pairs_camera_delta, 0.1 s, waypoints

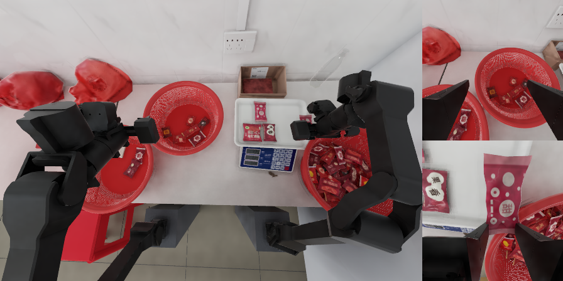R 361 -16 522, 8 29 95, 100 -7 -6, 33. L -222 -59 408, 4 -56 83, 100 -2 -6, 86. Camera 660, -5 -28 -96

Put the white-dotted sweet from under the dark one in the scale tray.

R: position x=-49 y=-1 z=+1 rotation rx=+0.1 ry=+0.3 rz=+1.1 grip=-6 | L: position x=+0 y=+0 z=+0
